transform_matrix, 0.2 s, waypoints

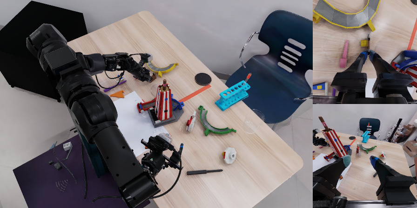R 225 -228 201, 92 30 -26, 31 -95 1, 52. L 385 177 20, 53 -15 -84, 18 -94 28, 4. Camera -98 -572 1094, 33 47 -82, 83 -56 1
right matrix: 0.247 0.310 0.918 0.225 0.090 -0.951 0.297 -0.228 0.965 0.009 -0.263 0.201; gripper: 0.052
left matrix: 0.831 0.176 0.527 0.385 0.297 -0.943 -0.153 0.177 0.470 0.284 -0.836 0.020; gripper: 0.004

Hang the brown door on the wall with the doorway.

right matrix: 0.247 0.310 0.918 0.226 0.090 -0.951 0.297 -0.228 0.965 0.009 -0.263 0.201
left matrix: 0.831 0.176 0.528 0.383 0.299 -0.942 -0.156 0.179 0.470 0.287 -0.835 0.025; gripper: 0.000
